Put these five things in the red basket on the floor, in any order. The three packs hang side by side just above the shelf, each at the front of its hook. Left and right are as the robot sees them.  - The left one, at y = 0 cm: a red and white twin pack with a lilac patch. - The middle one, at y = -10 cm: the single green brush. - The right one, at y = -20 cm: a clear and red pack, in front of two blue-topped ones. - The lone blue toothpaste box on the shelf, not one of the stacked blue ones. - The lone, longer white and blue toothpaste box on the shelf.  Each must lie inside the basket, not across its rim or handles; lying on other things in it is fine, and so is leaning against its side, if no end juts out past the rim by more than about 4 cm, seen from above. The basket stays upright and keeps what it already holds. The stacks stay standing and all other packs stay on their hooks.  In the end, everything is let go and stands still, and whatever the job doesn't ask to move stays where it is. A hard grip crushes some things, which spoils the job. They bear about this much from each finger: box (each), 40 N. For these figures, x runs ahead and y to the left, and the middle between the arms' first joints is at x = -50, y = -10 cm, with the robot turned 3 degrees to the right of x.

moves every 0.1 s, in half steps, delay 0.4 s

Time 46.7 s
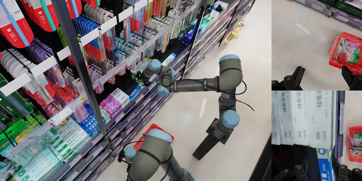C554 R510802484473593524570536438057 L493888346500600500531500595088

R469518468493500493500
R464512463493498493500
R465508461495498493495
R466508461495500495495
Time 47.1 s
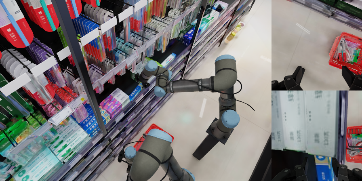C554 R508811484478596520571530436057 L493888346500600500531500595088

R472508464497500495493
R473508469496500497500
R485506481498500498460
R491504492498500500460
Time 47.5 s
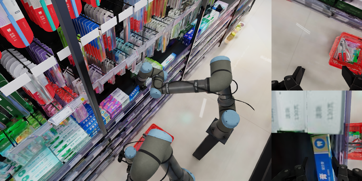C554 R503813478482597516573524436054 L493888346500600500531500595088

R498500500500500500460
R498502500500500500465
R500502500500500500465
R500502500500500500466
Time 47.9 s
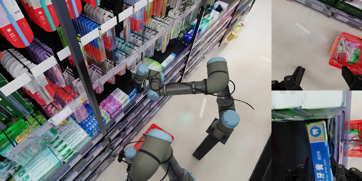C554 R499814473484598514573521435042 L493888346500600500531500595088

R502488500502502502490
R504472503505502505490
R506442503512504512490
R506420501517504519470
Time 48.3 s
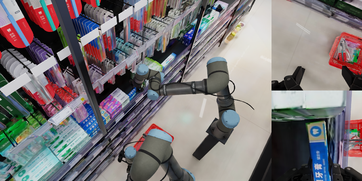C554 R499814473484598514573522435035 L493888346500600500531500595088

R517406487518504522470
R527406476519502520470
R549432454510502510490
R564460443502502502490
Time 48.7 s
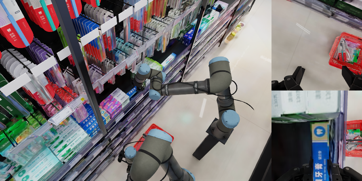C554 R499808474480596519571528435031 L493888346500600500531500595088

R588494421491506492490
R598508408488508488490
R593536415488516488490
R580554431487520492490
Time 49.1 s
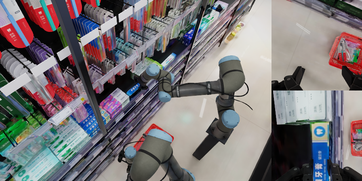C554 R505793468471592528566540437031 L493888346500600500531500595088

R561594458489528496490
R550616471488532498490
R544642484490538498490
R544648484490540498490
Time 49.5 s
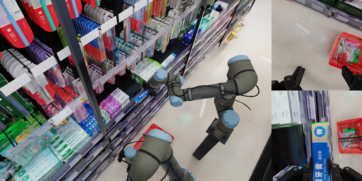C554 R522797453479595523564531430031 L493888346500600500531500595088

R546654484490542498490
R546652484488540498490
R546654484488540498490
R545654486488540498490
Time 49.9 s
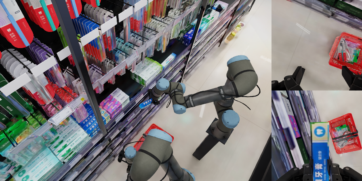C554 R531818448485597520548525416031 L493888346500600500531500595088

R545654486490542498490
R545652486490542498490
R545652486490542498490
R546654484488540498490
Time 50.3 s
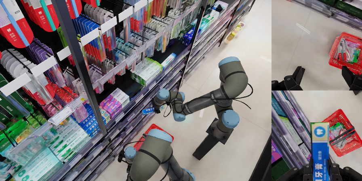C554 R540846446491598516525518405031 L493888346500600500531500595088

R548654484488540498490
R547654486488540498490
R547652486490542498490
R545650486490540498490
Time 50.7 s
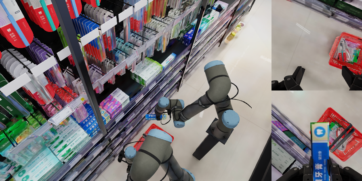C554 R548874443496599512499512401031 L493888346500600500531500595088

R541628489492534499490
R532606492492528499490
R521574494494522499490
R517560495496516499490
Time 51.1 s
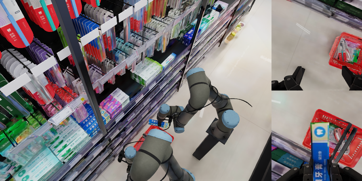C554 R556902440499600505474505404031 L493888346500600500531500595088

R509530498498508500490
R502514498
hold
hold
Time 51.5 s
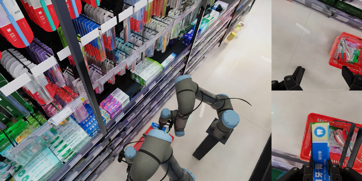C554 R562920438500600501458501409031 L493888346500600500531500595088

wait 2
R500514500
R498528500
R498562498500496500490
R499584496500494500490
R499618494500490500490
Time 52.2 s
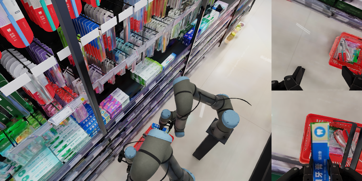C554 R562923438501600500456501410031 L493888346500600500531500595088

R497634493500488500490
R494644491500482500490
R494640489500476500490
R490632488500470500490
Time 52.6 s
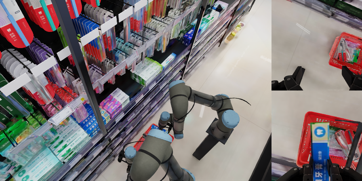C554 R562935438500600500458501409031 L493888346500600500531500595088

R490626488500468500490
R488618488500470500490
R490612488500472500490
R490598490500474500490
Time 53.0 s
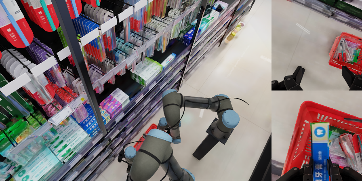C554 R561960436500600500469500405031 L493888346500600500531500595088

R491588492498476500490
R491580494498480500490
R491578494500482500490
R492564497500486500490
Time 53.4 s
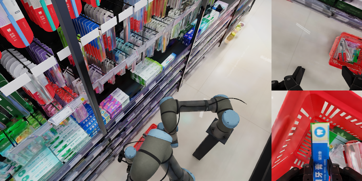C554 R558979434500600500485500401031 L493888346500600500531500595088

R495550495500488500490
R498526498500494500523
R502512500500496500523
R502502500500498500523
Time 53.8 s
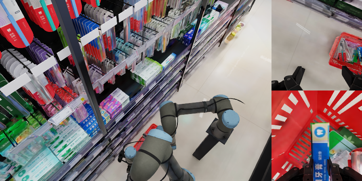C554 R556995433500600500500500400031 L493888346500600500531500595088

R502502500500500500515
hold
hold
hold
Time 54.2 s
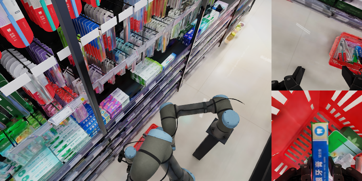C554 R555999432500600500504500400046 L493888346500600500531500595088

hold
R504484501500502500500
R506470503500506500500
R511434506500516498500
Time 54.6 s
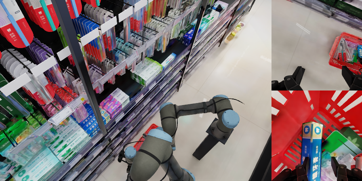C554 R555999432500600500503500400054 L493888346500600500531500595088

R511410508500522500500
R516374511502532500500
R518356513502536500500
R517340515500542500500
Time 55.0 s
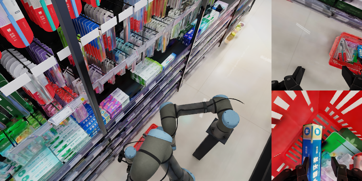C554 R556998433500600500502500400054 L493888346500600500531500595088

R514338515500542500500
R510338512500536500500
R508338510500528500500
R508338512500518500500
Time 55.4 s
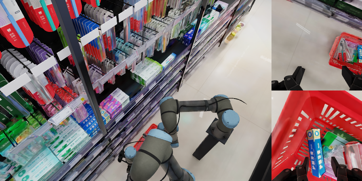C554 R559978434500600500485500401054 L493888346500600500531500595088

R510338514500512500500
R520346532502500500512
R531352553502492500512
R547368578502480500512
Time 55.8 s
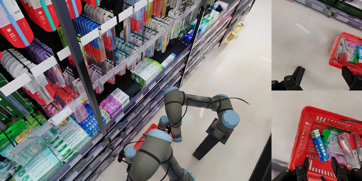C554 R562949437500600500463500407054 L493888346500600500531500595088

R554378591502474500500
R561388601504468501500
R561386601504468501500
R561386601504468501500
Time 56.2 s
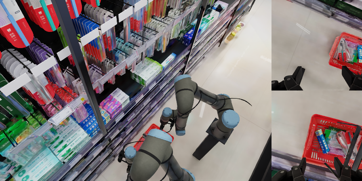C554 R566918443500600501462501407066 L493888346500600500531500595088

R563388601504470499500
R563388601504468499500
R563388601504468499500
R561388601502468500500
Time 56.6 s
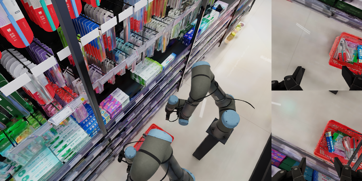C554 R576897461500600503481503402067 L493888346500600500531500595088

R558388602502470500500
R559388600502470500500
R561386601504468501500
R559386600504468501500
